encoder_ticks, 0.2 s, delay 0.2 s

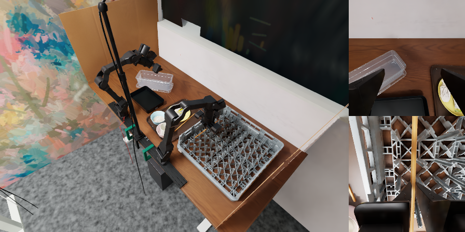R joints -9 101 82 -68 0 -9, 326 -303 132, 4 0 -100, 0 -100 0, 4. L joints -1 69 75 -46 1 -1, 347 240 320, 78 -2 -63, -2 -100 1, 86. Camera -325 -743 1100, 43 51 -75, 76 -65 0
1940,3198,2977,1272,2046,1942,4,2033,2830,2904,1530,2055,2038,86

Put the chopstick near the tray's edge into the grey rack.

1943,3250,2913,1352,2047,1945,0,2033,2830,2904,1530,2055,2038,86
